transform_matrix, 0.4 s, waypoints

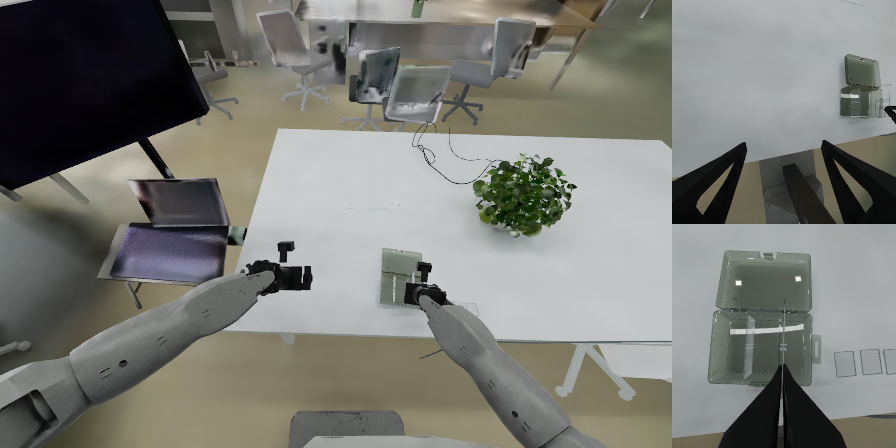R 511 -225 92, 48 -8 -87, -16 -99 0, 1. L 505 173 213, 40 -27 -88, -12 -96 25, 89. Base. Camera 159 59 956, 60 -1 -80, 0 -100 1
right matrix: 0.860 -0.158 0.485 0.511 -0.138 -0.987 -0.076 -0.225 0.491 -0.002 -0.871 0.092; gripper: 0.001
left matrix: 0.909 -0.120 0.398 0.505 -0.007 -0.962 -0.273 0.173 0.416 0.245 -0.876 0.213; gripper: 0.089
base: 0.000 0.000 0.000

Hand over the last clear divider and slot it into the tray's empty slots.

right matrix: 0.863 -0.156 0.480 0.510 -0.133 -0.988 -0.082 -0.226 0.487 0.007 -0.874 0.080; gripper: 0.000
left matrix: 0.910 -0.120 0.398 0.505 -0.007 -0.962 -0.274 0.173 0.415 0.246 -0.876 0.213
base: 0.000 0.000 -0.001
